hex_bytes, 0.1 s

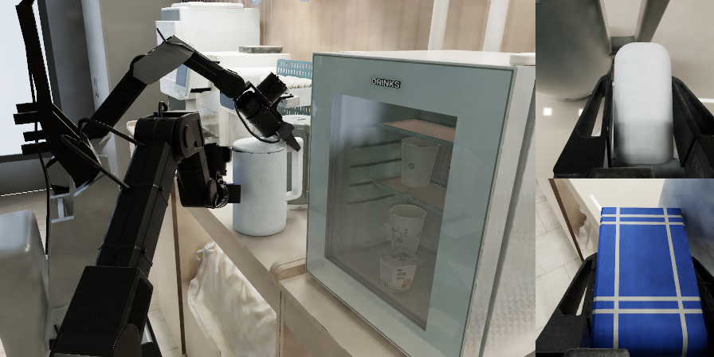R -110 381 963, 4 37 93, 100 0 -4, 52. L 70 288 1076, 62 70 36, 51 0 -86, 32. Camera 494, 0 33 94, 100 -1 0

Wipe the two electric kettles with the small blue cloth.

7608008437FF83A7FCE1B7FB7FB7FC80A807809FFF
